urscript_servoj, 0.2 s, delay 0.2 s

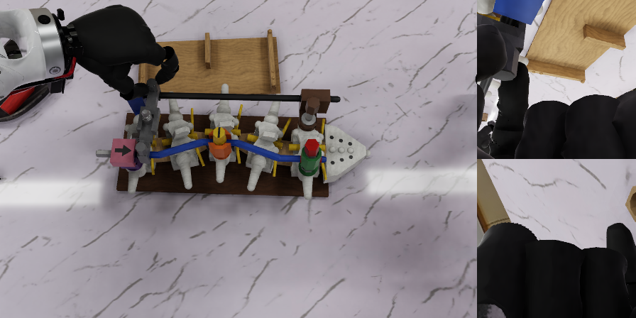R joints -64 -36 38 -79 -84 1 25, 505 -441 39, 1 -45 -90, -100 -1 0, 33, tips -20 -120 209, -10 -159 203, -24 -125 103, -9 -127 94, 10 -120 89. L joints 49 -44 -34 -77 41 -38 -7, 481 130 128, -36 -38 -85, 76 -65 -4, 10, tips 5 150 190, 4 160 183, -15 136 94, 0 135 82, 16 127 79. Camera 151 -2 700, 35 2 -93, 0 -100 -2
servoj([-1.1151, -0.6251, 0.6687, -1.3786, -1.4579, 0.0255, 0.4312]) # right
rq_move(166) # right
set_thumb([-0.020, -0.120, 0.209]) # right
set_index([-0.010, -0.159, 0.203]) # right
set_middle([-0.024, -0.125, 0.103]) # right
set_ring([-0.009, -0.127, 0.094]) # right
set_little([0.010, -0.120, 0.089]) # right
servoj([0.8517, -0.7679, -0.5944, -1.3486, 0.7237, -0.6606, -0.1284]) # left
rq_move(229) # left
set_thumb([0.005, 0.150, 0.190]) # left
set_index([0.004, 0.160, 0.183]) # left
set_middle([-0.015, 0.136, 0.094]) # left
set_ring([0.000, 0.135, 0.082]) # left
set_little([0.016, 0.127, 0.079]) # left

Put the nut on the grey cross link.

servoj([-1.1105, -0.6720, 0.6540, -1.2785, -1.4789, 0.0345, 0.3710]) # right
rq_move(157) # right
set_thumb([-0.019, -0.120, 0.209]) # right
set_index([-0.010, -0.159, 0.202]) # right
rq_move(255) # left
